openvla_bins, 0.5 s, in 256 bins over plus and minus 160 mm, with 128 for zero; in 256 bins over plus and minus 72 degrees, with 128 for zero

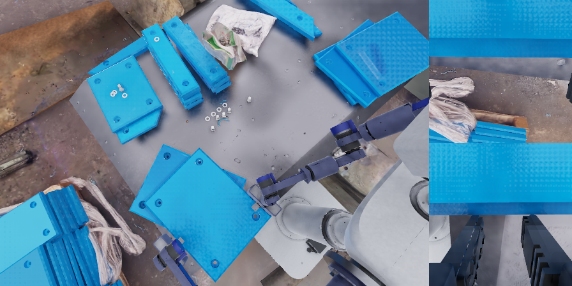R 217 280 1044, 3 27 96, -71 -67 21, 20. L -180 485 1005, 3 27 96, 73 65 -20, 78. Camera 1196, -1 -24 -97

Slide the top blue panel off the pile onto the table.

128 128 128 128 128 128 64 136 121 132 128 128 128 242
